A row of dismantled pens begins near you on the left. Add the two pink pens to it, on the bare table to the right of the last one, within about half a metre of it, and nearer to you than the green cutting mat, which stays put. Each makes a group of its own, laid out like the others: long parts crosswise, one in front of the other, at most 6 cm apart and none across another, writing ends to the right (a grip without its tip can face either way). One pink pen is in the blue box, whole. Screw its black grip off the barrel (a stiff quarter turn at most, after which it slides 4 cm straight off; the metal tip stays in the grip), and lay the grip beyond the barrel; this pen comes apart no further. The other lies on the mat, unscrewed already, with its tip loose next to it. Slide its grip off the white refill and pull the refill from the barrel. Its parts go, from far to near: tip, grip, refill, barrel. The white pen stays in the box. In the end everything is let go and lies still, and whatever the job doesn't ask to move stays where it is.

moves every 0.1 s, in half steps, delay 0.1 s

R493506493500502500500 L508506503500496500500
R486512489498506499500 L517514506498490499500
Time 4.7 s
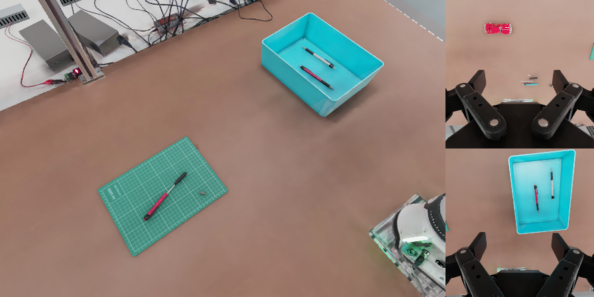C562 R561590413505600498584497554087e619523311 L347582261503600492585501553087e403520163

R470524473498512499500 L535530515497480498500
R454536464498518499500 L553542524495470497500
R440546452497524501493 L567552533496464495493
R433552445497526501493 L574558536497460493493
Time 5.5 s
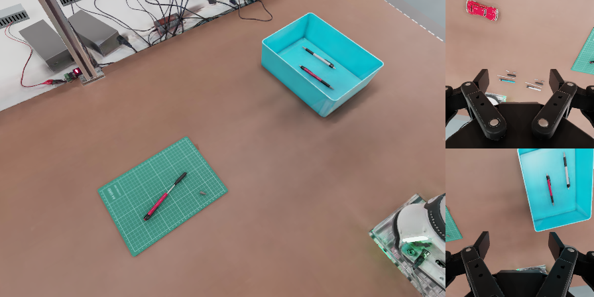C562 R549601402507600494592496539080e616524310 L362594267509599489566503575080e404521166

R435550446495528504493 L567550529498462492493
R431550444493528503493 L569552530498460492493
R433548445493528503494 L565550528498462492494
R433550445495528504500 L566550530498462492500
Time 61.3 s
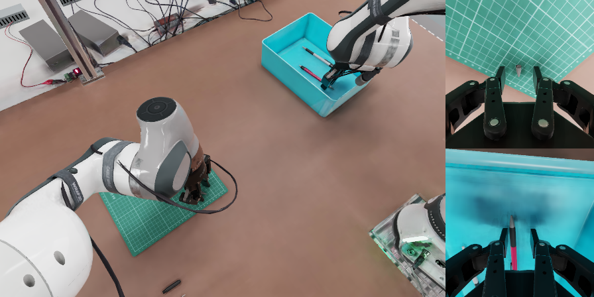C562 R591688410488599511426499433033e613535333 L490689316518598492535501594039e437574220

R498516518 L502508501
R498516518 L502508501
R500516514 L500508500
R501514510 L500506500
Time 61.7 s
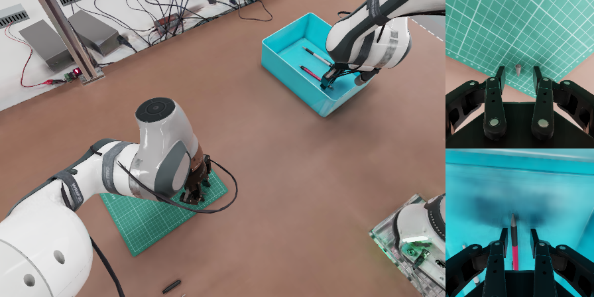C562 R591688411489599512426499433033e613536334 L490689316519598492534501594039e436574220

R500508507
hold
R497496501
R500500500 L500500500
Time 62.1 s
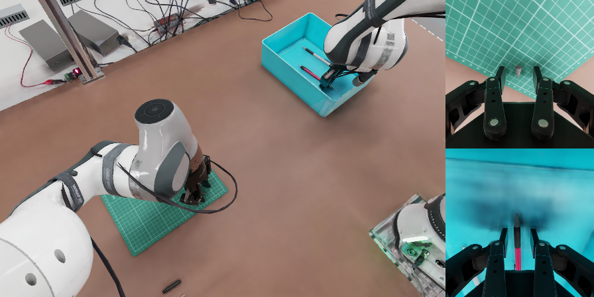C562 R591690413489599512426500433033e612537336 L490690316520598492533501594039e436574220

hold
hold
hold
hold
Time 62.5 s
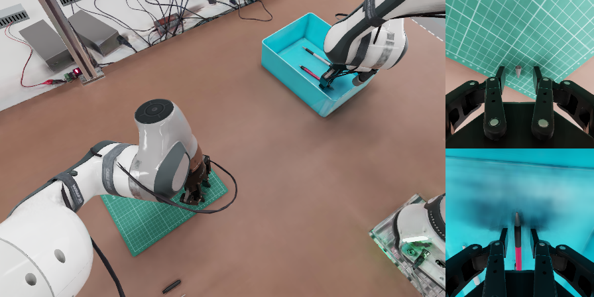C562 R591690413489599512426500433033e612537336 L490690316520598492533501594039e436574220

hold
hold
hold
hold
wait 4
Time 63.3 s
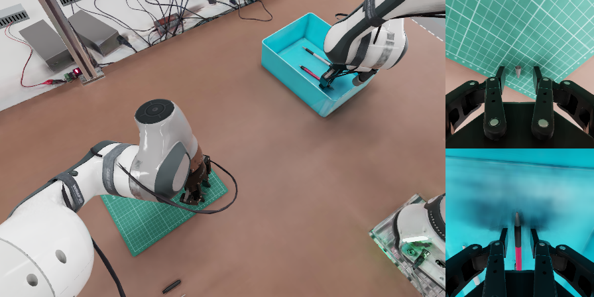C562 R591690413489599512426500433033e612537336 L490690316520598493534500594039e437574220

R500500496500500500467 L500500500498498499461
R500500496500500500467 L500500500498498499461
R500500496500500500470 L500500500500498500462
R498502492498500499485 L500502500500500500478
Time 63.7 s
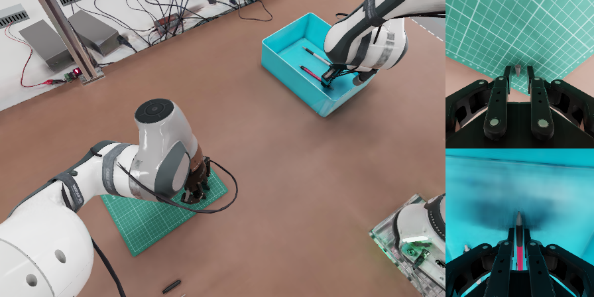C562 R592690414489599513426501433012e612537336 L490690316520598492533500594015e437574220

R498502492498500499490 L500502500500500500492
R498502492498500499490 L498502499500500500494
R498502492498500499490 L498502499500500500494
R498502492 L498502499500500500494
R498502492
R498502492
R498502492
R498502492
R498502492
R498502492
R498502492
R500502493
R500502493
R500502493
R500502493
R500502493
R500488493 L498490496500496500494
R500474493 L495478492
R500442493 L490454479500488500494
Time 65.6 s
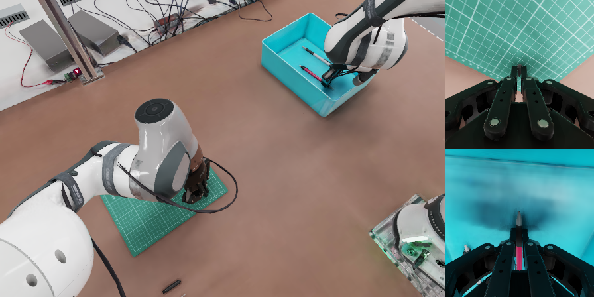C562 R591690413489599513426500433010e612537335 L490690316520598493533500594006e437573220

R499410494 L484430469500482500494
R501382498 L479418455497478501494
R504364500 L474416448497476501494
R507372497 L474426448497476501494
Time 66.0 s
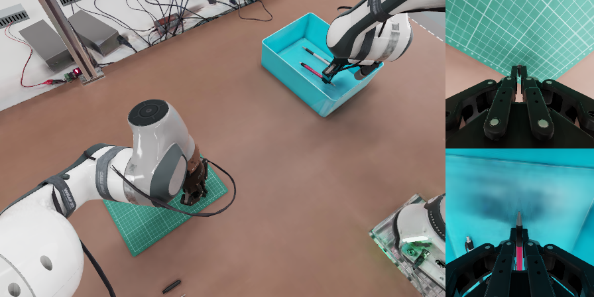C562 R590683413490599511427500432010e613534331 L490685314521598495528499596006e436567217

R508374495 L470444438497472501494
R509378494 L469460430497466501494
R509400496 L473470438497470501494
R504406490502500501490 L469474426497466501494
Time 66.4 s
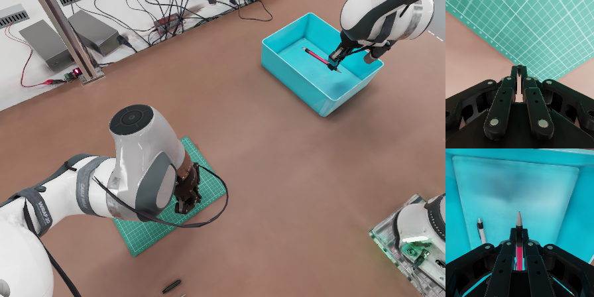C562 R590668413489599511427499432010e618527321 L486679308522598497516500599006e434556212

R501410484502498501490 L466474416499460502494
R501424487 L470474424499464502494
R495430475501496503490 L467472415499460502494
R489436465500494504490 L465468409499458502494
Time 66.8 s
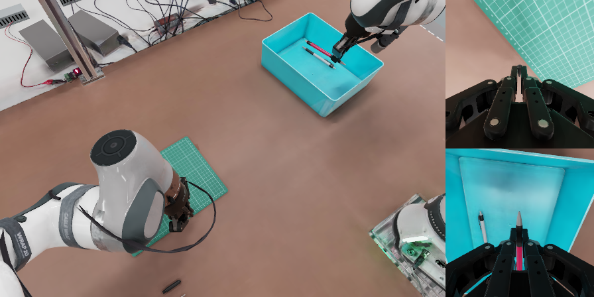C562 R589659411488599509428498431010e622524314 L481679298522598500499500600006e432548206

R490444467500494504490 L471470422499462502494
R480452454498488506490 L471470420499462502494
R469458440497482508490 L471468420500460500494
R469464440497482508490 L476470430500466500494
